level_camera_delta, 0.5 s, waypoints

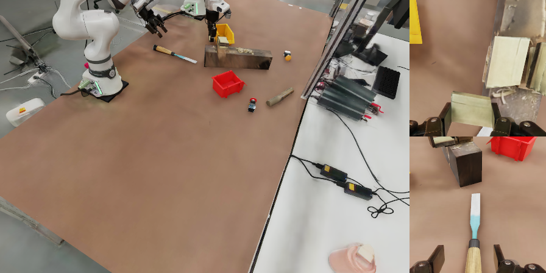R -205 736 1321, 67 70 -26, -35 -1 -94, 62. L 86 728 1292, 4 100 0, 20 0 -98, 49. Camera 870, 5 80 60, 100 -6 0

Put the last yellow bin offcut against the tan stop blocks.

R500500500500500500501 L505500464500502499460
